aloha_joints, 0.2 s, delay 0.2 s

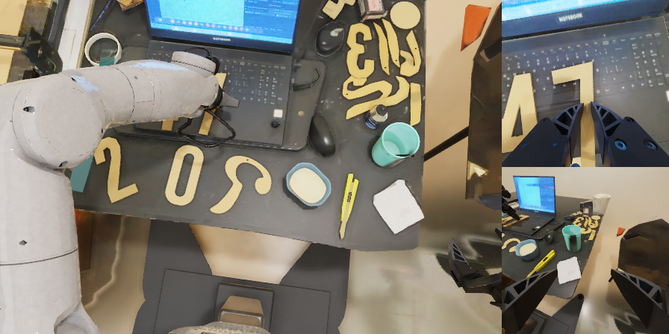R joints 4 51 -30 -120 51 8 33, 256 -429 179, 76 27 -58, 34 -94 1, 89. L joints 163 80 -114 -79 -162 17 17, 523 134 57, 29 -4 -96, -14 -99 0, 20. Camera 157 -7 998, 22 3 -97, 14 -99 0
[2.849, 1.388, -1.997, -1.379, -2.827, 0.294, 0.303, 0.23, 0.076, 0.886, -0.517, -2.094, 0.891, 0.146, 0.575, 0.99]

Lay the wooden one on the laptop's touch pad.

[2.875, 1.396, -1.996, -1.370, -2.824, 0.273, 0.303, 0.00, 0.076, 0.886, -0.517, -2.094, 0.891, 0.146, 0.575, 0.99]
